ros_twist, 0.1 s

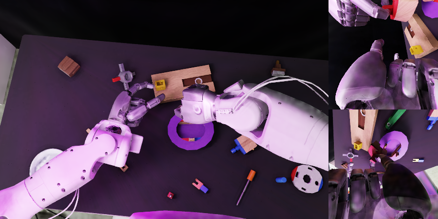R 460 -1 165, 38 9 -92, -8 -99 -13, 6, tips -40 -88 194, -39 -102 194, -24 -78 97, -4 -79 90, 16 -86 80. L 489 101 166, 48 -85 -23, 58 50 -64, 59, tips -51 67 197, -50 138 198, -24 82 99, -5 83 92, 16 87 82. Camera 238 50 953, 26 3 -97, 11 -99 0

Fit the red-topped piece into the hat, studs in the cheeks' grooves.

right_twist: {linear: {x: -0.130, y: -0.014, z: -0.044}, angular: {x: -0.16, y: 0.12, z: 0.49}}
right_gripper: {position: 0.000}
right_thumb: {thumb_x: 0.000, thumb_y: 0.000, thumb_z: 0.000}
right_index: {index_x: 0.000, index_y: 0.000, index_z: 0.000}
right_middle: {middle_x: 0.000, middle_y: 0.000, middle_z: 0.000}
right_ring: {ring_x: 0.000, ring_y: 0.000, ring_z: 0.000}
right_little: {little_x: 0.000, little_y: 0.000, little_z: 0.000}
left_twist: {linear: {x: 0.000, y: 0.000, z: 0.000}, angular: {x: 0.00, y: 0.00, z: 0.00}}
left_gripper: {position: 0.061}
left_thumb: {thumb_x: 0.000, thumb_y: 0.000, thumb_z: 0.000}
left_index: {index_x: 0.000, index_y: 0.000, index_z: 0.000}
left_middle: {middle_x: 0.000, middle_y: 0.000, middle_z: 0.000}
left_ring: {ring_x: 0.000, ring_y: 0.000, ring_z: 0.000}
left_little: {little_x: 0.000, little_y: 0.000, little_z: 0.000}
